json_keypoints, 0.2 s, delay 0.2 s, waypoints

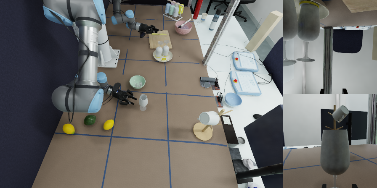R 335 -535 61, 93 -35 -12, -35 -94 0, 44. L 495 206 199, 94 -35 2, 35 94 -2, 32. Camera 418 -1122 1004, -3 57 -82, 100 6 1
{"right": {"points": [223.6, -493.2, 75.4, 346.3, -505.0, 60.9, 324.0, -564.8, 60.6]}, "left": {"points": [382.6, 248.4, 196.7, 504.0, 230.4, 198.8, 485.8, 182.0, 199.7]}}

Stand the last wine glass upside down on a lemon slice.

{"right": {"points": [223.6, -492.8, 75.3, 346.5, -504.3, 60.8, 324.1, -564.4, 60.6]}, "left": {"points": [384.5, 253.7, 198.6, 505.7, 234.0, 200.6, 486.9, 186.0, 201.4]}}
